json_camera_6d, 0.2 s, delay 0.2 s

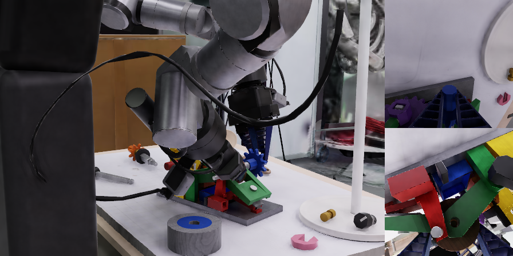R 69 81 1081, 29 48 83, -64 -55 54, 58. L 143 64 1157, 22 97 -4, 68 -19 -71, 18. Camera 385, 0 -98 -21
{"right": {"position": [0.069, 0.081, 1.081], "rotation": [-0.710, 0.689, -0.146, -0.640, -0.546, 0.540], "gripper": 0.058}, "left": {"position": [0.143, 0.064, 1.157], "rotation": [0.702, -0.132, 0.700, 0.676, -0.185, -0.713], "gripper": 0.018}}

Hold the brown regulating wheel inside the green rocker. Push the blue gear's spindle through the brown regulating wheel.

{"right": {"position": [0.069, 0.080, 1.081], "rotation": [-0.711, 0.688, -0.147, -0.641, -0.547, 0.539], "gripper": 0.022}, "left": {"position": [0.142, 0.064, 1.157], "rotation": [0.703, -0.132, 0.699, 0.675, -0.185, -0.714], "gripper": 0.000}}
